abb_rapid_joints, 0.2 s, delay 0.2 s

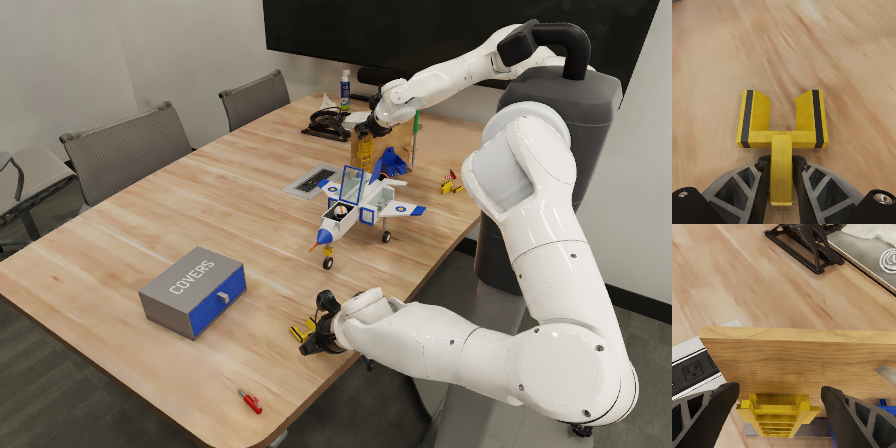R joints 11 -29 -33 -99 132 -5 -60, 534 -395 169, 59 -42 -69, -58 -81 0, 57. L joints 142 -42 -104 -120 -35 26 -8, 292 294 14, 61 -26 -75, -40 -92 0, 12. Camera -65 823 744, 42 -71 -56, -86 -51 0
T_ROB_R: MoveAbsJ [11.1,-28.8,-33.2,-98.6,132.0,-5.4,-60.5], vmax, fine, tool0;
T_ROB_R: g_MoveTo 56.7;
T_ROB_L: MoveAbsJ [142.0,-41.7,-104.4,-120.4,-35.3,26.2,-8.1], vmax, fine, tool0;
T_ROB_L: g_MoveTo 11.7;

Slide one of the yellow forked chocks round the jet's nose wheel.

T_ROB_R: MoveAbsJ [13.6,-26.2,-33.0,-104.2,131.7,-5.5,-64.1], vmax, fine, tool0;
T_ROB_R: g_MoveTo 54.6;
T_ROB_L: MoveAbsJ [144.1,-41.4,-109.7,-123.8,-38.6,30.0,-10.1], vmax, fine, tool0;
T_ROB_L: g_MoveTo 0.0;
